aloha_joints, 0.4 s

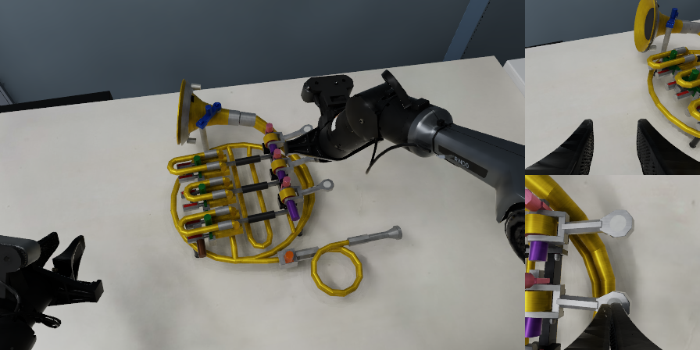R joints 19 107 -76 3 39 13, 421 -138 127, 38 14 -91, 8 -99 -12, 0. L joints 12 47 -19 -82 20 92, 282 261 196, 86 -28 -42, -31 -95 0, 31. Camera -5 37 736, 54 -9 -83, -17 -99 0
[0.211, 0.816, -0.337, -1.434, 0.349, 1.601, 0.31, 0.336, 1.873, -1.327, 0.056, 0.673, 0.223, 0.00]

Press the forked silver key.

[0.211, 0.816, -0.337, -1.434, 0.349, 1.601, 0.31, 0.364, 1.770, -1.205, 0.028, 0.659, 0.264, 0.00]
